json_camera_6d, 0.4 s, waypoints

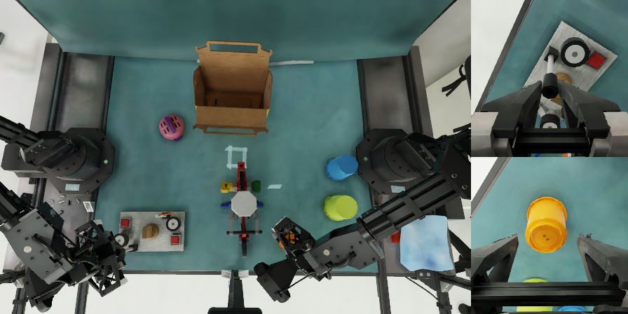R 154 226 668, 1 21 98, -65 -74 16, 65. L -284 230 617, 1 25 97, -51 -83 22, 17. Camera 784, 0 -21 -98
{"right": {"position": [0.154, 0.226, 0.668], "rotation": [-0.760, 0.638, -0.124, -0.649, -0.743, 0.164], "gripper": 0.065}, "left": {"position": [-0.284, 0.230, 0.617], "rotation": [-0.862, 0.492, -0.120, -0.507, -0.832, 0.224], "gripper": 0.017}}

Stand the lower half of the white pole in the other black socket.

{"right": {"position": [0.154, 0.226, 0.668], "rotation": [-0.760, 0.637, -0.124, -0.649, -0.743, 0.164], "gripper": 0.066}, "left": {"position": [-0.284, 0.231, 0.622], "rotation": [-0.862, 0.493, -0.119, -0.507, -0.835, 0.213], "gripper": 0.000}}
